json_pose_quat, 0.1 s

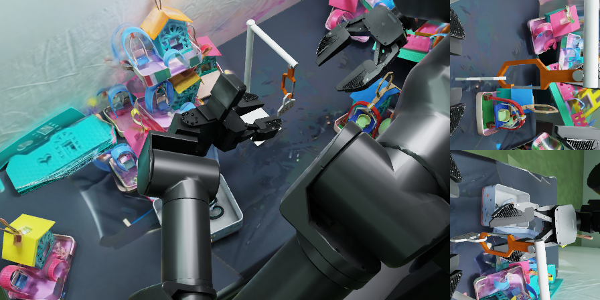R 257 -94 274, 24 82 -53, 96 -28 0, 60. L 311 20 204, -7 -86 -50, -100 9 0, 36. Camera -22 469 1084, 33 -33 -89, -70 -71 0
{"right": {"position": [0.257, -0.094, 0.274], "rotation": [0.292, -0.697, -0.526, -0.390], "gripper": 0.060}, "left": {"position": [0.311, 0.020, 0.204], "rotation": [0.369, 0.584, -0.638, 0.339], "gripper": 0.036}}

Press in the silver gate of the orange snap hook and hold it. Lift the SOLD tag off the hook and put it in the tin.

{"right": {"position": [0.279, -0.088, 0.279], "rotation": [0.306, -0.680, -0.544, -0.386]}, "left": {"rotation": [0.370, 0.584, -0.639, 0.338]}}
